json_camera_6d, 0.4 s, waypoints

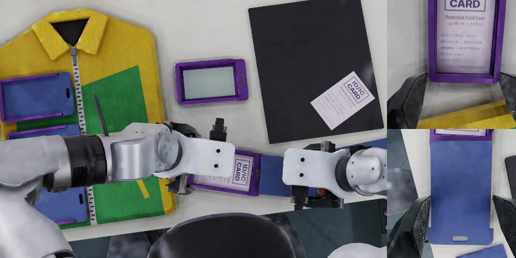R 159 73 959, -46 10 88, 10 -98 16, 59. L 3 54 971, 34 18 92, -12 98 -15, 66. Camera 987, 0 -15 -99
{"right": {"position": [0.159, 0.073, 0.959], "rotation": [-0.883, -0.157, -0.443, 0.095, -0.983, 0.159], "gripper": 0.059}, "left": {"position": [0.003, 0.054, 0.971], "rotation": [0.931, 0.061, -0.360, -0.122, 0.981, -0.149], "gripper": 0.066}}

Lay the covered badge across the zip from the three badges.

{"right": {"position": [0.153, 0.076, 0.966], "rotation": [-0.883, -0.202, -0.424, 0.148, -0.977, 0.157], "gripper": 0.048}, "left": {"position": [0.001, 0.057, 0.973], "rotation": [0.937, 0.066, -0.343, -0.125, 0.980, -0.153], "gripper": 0.052}}
